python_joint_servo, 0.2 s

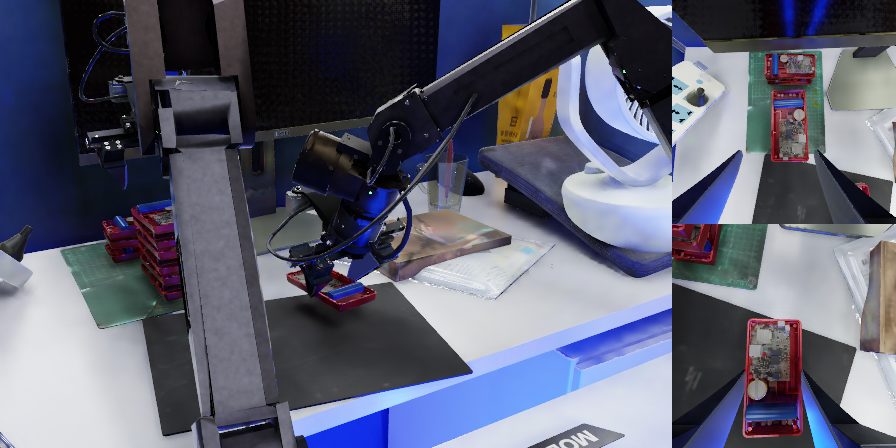R joints 50 122 91 -36 20 39, 363 32 50, 48 4 -88, 10 -99 1, 60. L joints -13 127 129 -60 -6 -10, 537 196 173, 50 -1 -86, -2 -100 0, 80. Camera -327 438 427, 81 -48 -35, -51 -86 -1
right.servo_j([0.876, 2.131, 1.594, -0.633, 0.349, 0.688])
right.gripper.move(0.060)
left.servo_j([-0.229, 2.224, 2.244, -1.056, -0.107, -0.183])
left.gripper.move(0.080)

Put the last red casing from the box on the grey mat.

right.servo_j([0.979, 2.251, 1.763, -0.738, 0.414, 0.829])
right.gripper.move(0.047)
